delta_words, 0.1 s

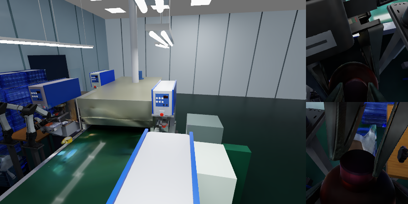R -1420 859 1662, -87 50 -4, -3 2 100, 69. L -1442 814 1664, 75 60 -28, -36 2 -93, 27. Camera 1119, 0 31 95, 100 0 0

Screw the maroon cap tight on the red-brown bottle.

R left 7 up 11 near 24 tipnear 7 ccw 2 tipleft 4 close 14 L left 5 up 8 near 19 cw 6 tipleft 1 open 13
